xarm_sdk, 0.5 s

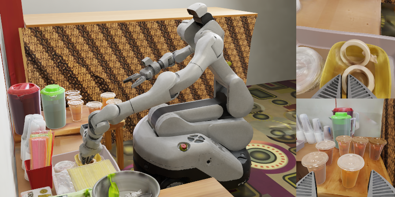R 283 -403 238, 89 25 -37, 27 -96 0, 102. L 632 176 41, 17 -50 -85, -95 -31 0, 10. Base. Camera 725 1669 908, -25 -91 -34, -96 27 0
right.set_servo_cartesian([283.4, -402.6, 237.6, 179.4, -68.2, 16.1])
right.set_gripper_position(726)
left.set_servo_cartesian([631.9, 176.4, 41.2, -179.9, -32.1, -71.9])
left.set_gripper_position(70)
base.move(0.0, 0.0, 0.0)

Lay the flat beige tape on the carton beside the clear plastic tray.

right.set_servo_cartesian([283.3, -402.5, 237.6, 179.5, -68.2, 16.1])
right.set_gripper_position(738)
left.set_servo_cartesian([629.8, 175.3, 84.1, -179.9, -31.7, -72.2])
left.set_gripper_position(33)
base.move(-0.1, -0.1, 0.0)
